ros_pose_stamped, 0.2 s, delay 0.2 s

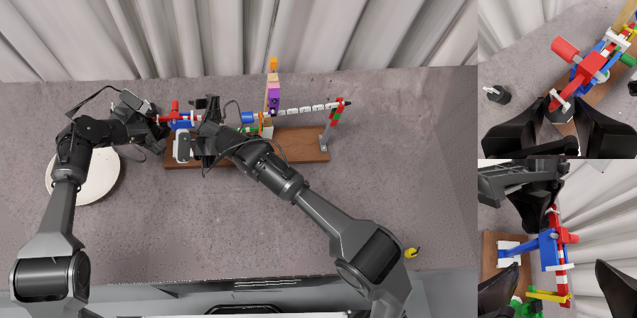R 431 103 195, 66 57 -48, 65 -11 75, 90. L 449 193 145, 51 -49 -71, -70 -72 0, 34. Camera 2 9 852, 45 -1 -89, -3 -100 0
right_pose: {position: {x: 0.4308, y: 0.1025, z: 0.1949}, orientation: {x: 0.552, y: 0.661, z: 0.501, w: 0.081}}
right_gripper: {position: 0.0900}
left_pose: {position: {x: 0.4488, y: 0.1927, z: 0.1447}, orientation: {x: 0.857, y: -0.347, z: 0.355, w: 0.142}}
left_gripper: {position: 0.0340}

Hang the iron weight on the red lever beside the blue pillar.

left_pose: {position: {x: 0.4491, y: 0.1926, z: 0.1433}, orientation: {x: 0.857, y: -0.347, z: 0.355, w: 0.143}}
left_gripper: {position: 0.0454}
